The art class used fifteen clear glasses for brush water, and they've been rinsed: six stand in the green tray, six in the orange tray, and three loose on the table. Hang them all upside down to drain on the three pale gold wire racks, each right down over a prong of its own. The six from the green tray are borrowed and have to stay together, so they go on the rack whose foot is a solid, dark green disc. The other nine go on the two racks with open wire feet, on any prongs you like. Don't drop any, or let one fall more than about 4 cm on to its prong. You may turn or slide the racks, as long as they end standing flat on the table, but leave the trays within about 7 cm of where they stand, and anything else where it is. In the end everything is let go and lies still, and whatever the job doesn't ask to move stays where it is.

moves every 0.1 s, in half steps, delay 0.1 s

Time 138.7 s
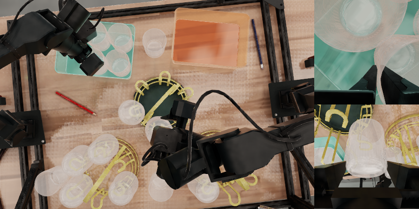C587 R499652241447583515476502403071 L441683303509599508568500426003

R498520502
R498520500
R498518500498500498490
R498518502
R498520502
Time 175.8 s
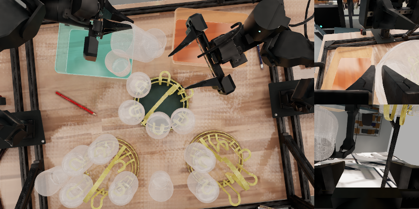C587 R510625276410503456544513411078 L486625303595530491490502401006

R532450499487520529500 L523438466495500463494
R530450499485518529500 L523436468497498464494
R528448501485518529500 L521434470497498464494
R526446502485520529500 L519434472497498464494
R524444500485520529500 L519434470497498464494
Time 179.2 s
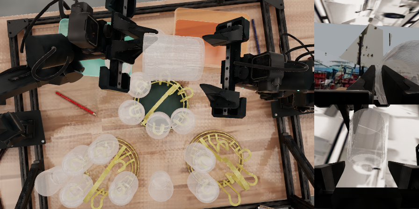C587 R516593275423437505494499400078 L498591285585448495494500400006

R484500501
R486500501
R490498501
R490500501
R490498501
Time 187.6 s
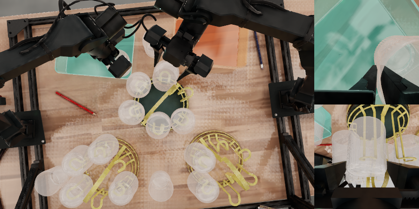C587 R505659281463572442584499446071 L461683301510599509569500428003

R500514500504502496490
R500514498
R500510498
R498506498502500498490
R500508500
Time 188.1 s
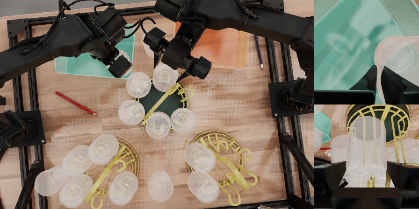C587 R505662281464574443584499445071 L461683301510599509569500428003

R500508500504500498490
R500506500
R500506500
R500504500
hold
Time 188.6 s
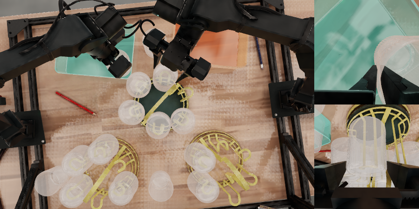C587 R505663281465576445584499446071 L461683301510599509569500428003

hold
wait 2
R502502498500500498514 L498488500
R502500498500500498509 L498476500
R502498502500500500507 L500450500
R502494504 L502430500
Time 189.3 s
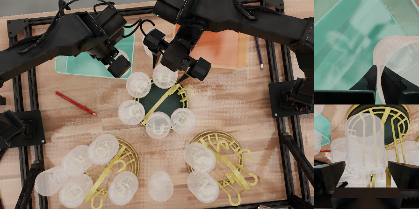C587 R505663280465576445584499446078 L460681301509599508569500428003

R502496502 L502450500
R506480505 L502448500
R509464509 L500434500502502498497
R509454509495504506500 L502426502507504489497
R509454507491508511500 L502438500510504481497
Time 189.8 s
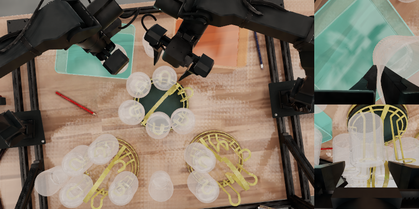C587 R506658282464575444584499445078 L461666301510599510569500428003

R506462501486510519500 L504450500514506473497
R503470494484512521500 L506456497519508468497
R501474490482514522500 L506460497519508466497
R499472488480514522500 L507462495519508466497
R499472488480514524500 L509462493519508468497
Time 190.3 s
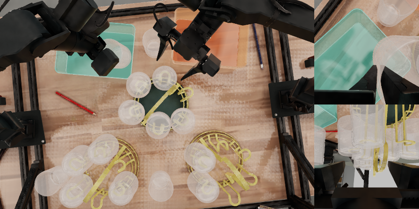C587 R506648281446560441577505436078 L462654301534591522564494424003

R499472490482514524500 L509460491521508468497
R497472490482514522500 L509460489521510466497
R495472491482514522500 L509460485519510466497
R495472493482514522500 L512462483519508466497
R495472493482514524500 L512464483519508466497
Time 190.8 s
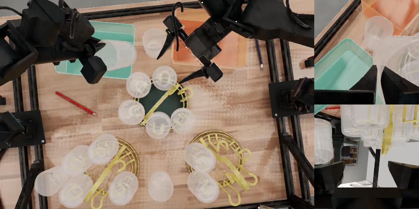C587 R505641279428537441566509425078 L464646298560574532556491418003

R493472493482514524500 L512464481519508466497
R490474495482514522500 L512464479519508466497
R490472497482514522500 L512466475519508466497
R490472499482514522500 L512468475521510466497
R492472501482516524500 L512468473521508466497
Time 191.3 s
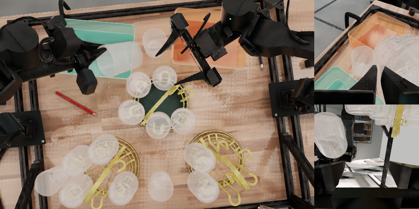C587 R502633278416512448553509416078 L467638293580547538547490413003

R490472501480516524500 L512470473519508468497
R488474501480516524500 L512468473519508466497
R488472501480514522500 L512470473519508466497
R488474503480514522500 L513470471519508466497
R488476503480514522500 L510468473519508466497
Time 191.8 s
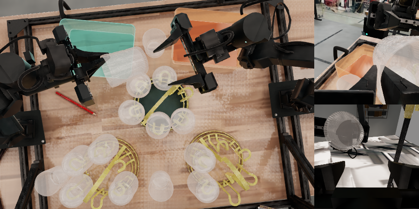C587 R499626278410486460540505409078 L471632287592517537538492408003

R488478501482514520500 L508470475521508466497
R488482501484512517500 L508470475519508466497
R492490501491506509500 L506474480514506473497
R494496499496502504500 L503480488512504483497
R496496500 L503488494509502487497
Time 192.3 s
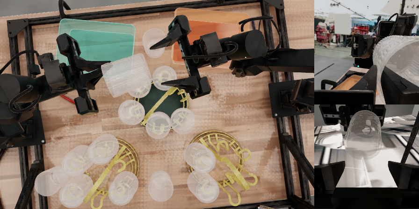C587 R497621279410469471531499405078 L473626281594487531531497405003

R496498498500502502500 L503488492507504487497
L501488494505504488497
R496498500 L501488494507502489497
L500492496507502489497
L500494498505502492497
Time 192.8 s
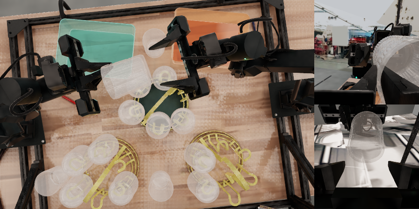C587 R496621278410468471531500405078 L474625280593477528529500404003

L500494498
L500494498
L500494500
L500494500
L500496500
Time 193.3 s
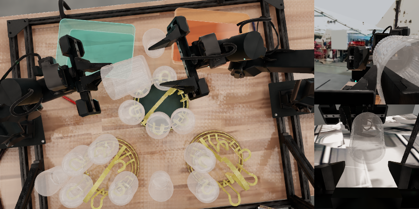C587 R496621278410468471530499405078 L474624280593475527528500404003

hold
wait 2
R494500497
R488502497500498500500
R484504495
R484502497500498498500
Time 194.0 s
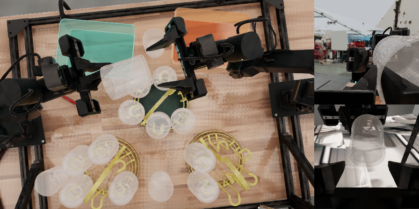C587 R494621278410468471531500405078 L474624280593474527528501404003

R482502494
R482502494
R486500495
R488500497
R490500497
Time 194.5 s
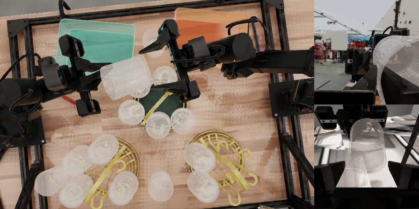C587 R491622276410469470532499405078 L474624280593474527528501404003

R490502497
R490500497
R490500497
R494500497
R496502498500500500478
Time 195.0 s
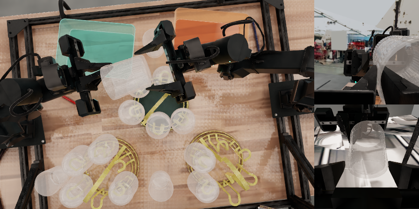C587 R488622276410469470532499405078 L474624280593474527528501404003

R498500498500500500478
R500498500500500500486
R500498500500500500488
R500500500500500500488
R500500500498500500488
L500500498500500500527
L498500500500500500527
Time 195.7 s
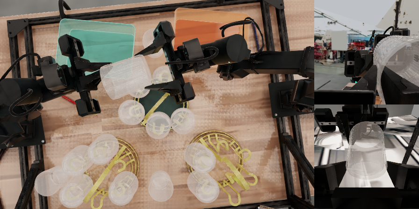C587 R488622275410469470532499405070 L474624280593474527528501404006

R504502502 L488502497500500500520
R508498503 L478506494
R514496503502500500490 L465510487500500504500
R518494504502500498490 L455510482
R522494504505500490490 L451518465499502514500
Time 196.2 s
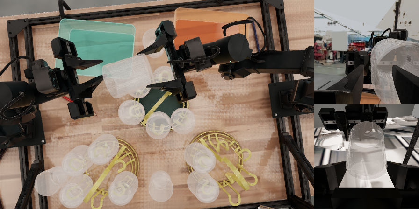C587 R489623276409470471531499405070 L468624278593474527528501404029

R524494506508500483490 L452522454498504524500
R525494508510500477490 L461528444497506532500
R525494508510500475490 L467526439497506532500
R518494506508500483490 L478518454498504524500
R518494506510500481490 L478520454498502524500
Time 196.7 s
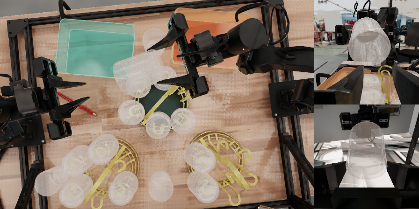C587 R495622278406488469531500405070 L458629265597495523523504403029

R522492504512500477490 L475522446498504528500
R520492504510500483490 L480520454498504524500
R518494504508500483490 L478520454498504524500
R522492506510500477490 L475526446497504530500
R520490506510500481490 L480520456498502524500
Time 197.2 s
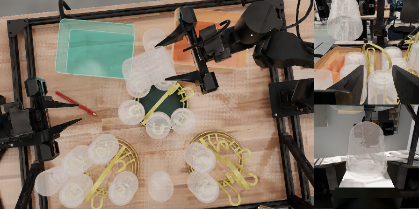C587 R500621280405508469531501405070 L453633252597516519518507402029

R520492504510500481490 L480524456498502524500
R522492506510502479490 L475526446498504528500
R520492504510502483490 L478524456500502526500
R520496504508502481490 L476520458498502524500
R522496504508500477490 L471526447498504528500
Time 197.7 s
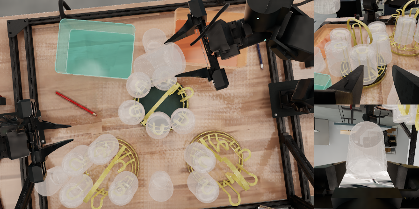C587 R505621282408528471531503405070 L447638240592536515513509401029

R520492502510500481490 L474520457498504524500
R520494502510500481490 L475522460498504524500
R524498502510502477490 L470526449498506528500
R520498502508500481490 L474524457498504524500
R520498500508500481490 L474524459500502524500
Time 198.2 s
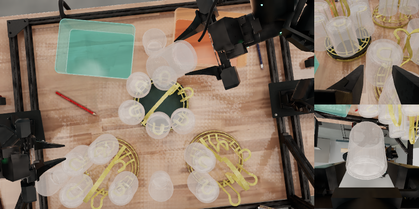C587 R511620282416547474532505405070 L440644227582557510507508401029

R524498498510500475490 L468528449499506530500
R520498498508502481490 L475520462498504522500
R520502496508502481490 L475524464500504526500
R525504494510502475490 L468530455499506532500
R529504491513500469490 L460534448497506538500
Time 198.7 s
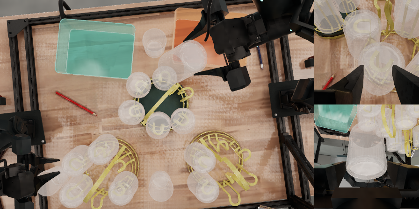C587 R516620282426564479532506405070 L434650217567574507501509400029

R529506487513500469490 L460534450497508538500
R527510484513502471490 L462532454499508538500
R524510482513502471490 L464530455499506538500
R520516478508502479490 L466530459499506538500
R520518476505500486490 L465530463497508538500
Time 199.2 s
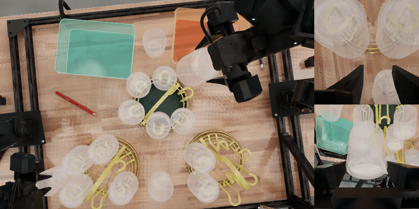C587 R523623278446583487534508406070 L424658204540592502493505400029

R516520473503500494490 L467528467497508536500
R513522471 L471526467497506532500
R508524473 L475524470500504522500
R506524476 L476524474501502514500
R502524478 L480524476499502506500
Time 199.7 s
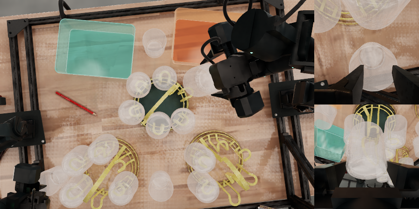C587 R527629272450586489535509407070 L417665196515599499487501401029

R500524482 L482524480
R497520486 L483524482
R497518488 L487520487
R497510494 L489516489
R500500500 L500500500500500500500
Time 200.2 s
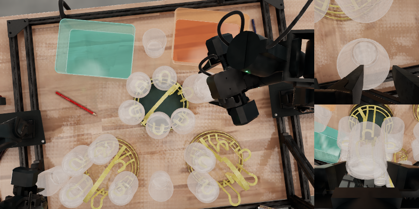C587 R527634268450586489535509407070 L415668193517599498489500401029

R500500500
L499498506
L499498506
hold
hold
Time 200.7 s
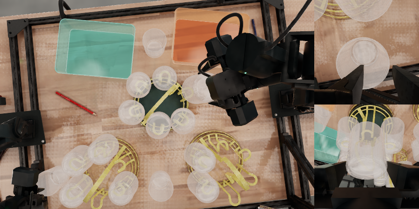C587 R526635268450586489535509407070 L414668193515599498489499401029

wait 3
R500500498 L497502508502498500500
R498502498 L495500516502496502500
R498506496 L490506525502488504500
R496508496 L485508531500480504500
R496510496 L483516531500472504500
R497508494 L483520531502470504500
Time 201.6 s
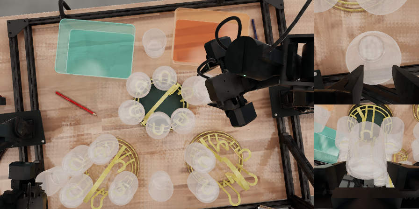C587 R526636267449586489534509406070 L412669198513599499499500400029

R497506494 L486518527502470504500
R498506496 L490514525500472504500
R498506498 L495508516500482504500
L497508514500482504500
R498502500 L497508514500480504500
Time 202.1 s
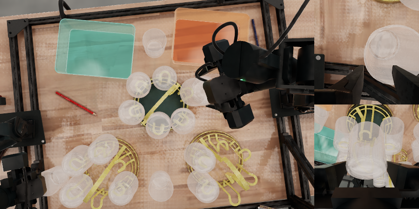C587 R525637266449586490534509406070 L410672203510599502521500402029

R500504500 L497508516500482504500
L497506512500484502500
L497506510502482502500
L497506510502480504500
L497504508500488502500
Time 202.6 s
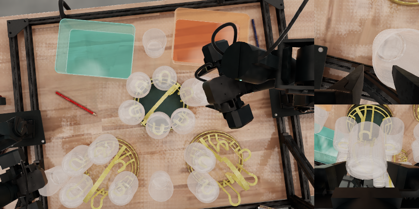C587 R525638266449586490534509406070 L409673206508600503537500407029

L497506506500490502500
R500502500 L498508504500490502500
L500508504502492502500
L500504502
hold
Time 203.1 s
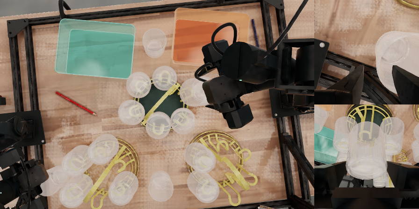C587 R525638266449586490534509406070 L409675207506600504544501410029

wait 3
R498510502498500498490 L500510500
R494518501496500496490 L500518498
R490534503497500494490 L500526498
R486546505495498493490 L500528498
R488550505495498493490 L498526500
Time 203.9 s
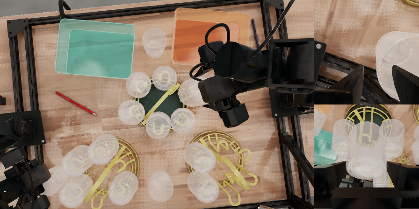C587 R524643267452587488534506406070 L409679206506600504544501410029

R490548503495500493490 L500522500
R492544501497500494490 L500518500
R492542501497500494490 L500516500
R494538501497500494490 L500510500498500500471
R496532502 L500506500498500500471
